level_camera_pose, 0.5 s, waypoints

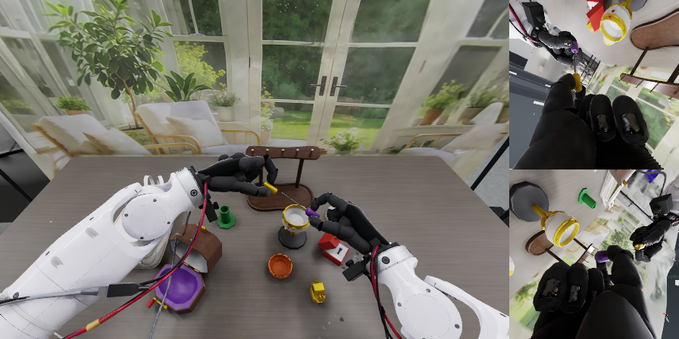R 128 409 295, -96 6 27, -27 -5 -96, 14, tips -12 -138 203, -2 -153 194, -10 -118 108, 4 -115 107, 15 -113 96. L 35 339 314, 90 28 -34, 40 -20 90, 9, tips -6 147 194, 0 151 178, -8 128 111, 4 125 96, 20 119 86. Camera 616, 0 68 73, 100 0 0
R532602324404506527473495404014t500500500i500500500m500500500r500500500l500500500 L509585328590528466540480590009t500500500i500500500m500500500r500500500l500500500

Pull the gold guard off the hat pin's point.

R533605323404507527472493404000 L509585328590528466540480589000t500501500
